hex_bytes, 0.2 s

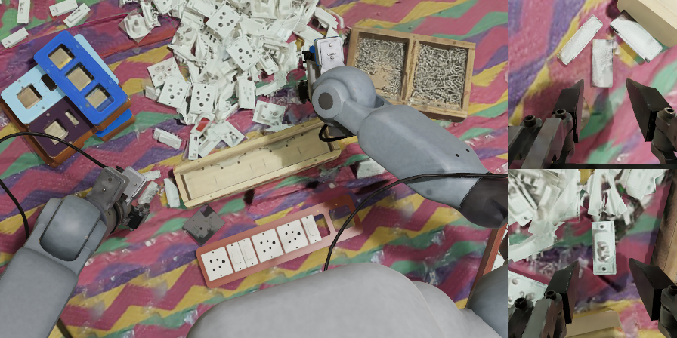R 119 1392 429, -5 94 34, 99 1 14, 45. L -215 1393 208, 19 94 29, 84 -1 -55, 37. Camera 1450, 0 98 19, 100 0 0

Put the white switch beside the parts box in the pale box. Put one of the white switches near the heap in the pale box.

80A80A89F7F48028308EF8137F88A48057FA7FFA33
